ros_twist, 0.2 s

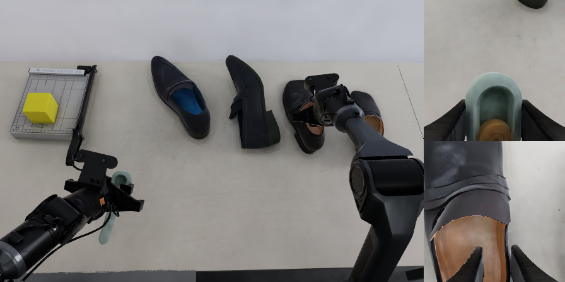R 471 -343 74, 37 -18 -91, -1 -98 19, 23. L 257 173 145, 55 -21 -81, -32 -95 3, 42. Camera -11 3 859, 47 -5 -88, -4 -100 4

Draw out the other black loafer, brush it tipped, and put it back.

right_twist: {linear: {x: 0.013, y: -0.002, z: -0.038}, angular: {x: 0.00, y: 0.00, z: 0.00}}
right_gripper: {position: 0.024}
left_twist: {linear: {x: 0.000, y: 0.000, z: 0.000}, angular: {x: 0.00, y: 0.00, z: 0.00}}
left_gripper: {position: 0.000}
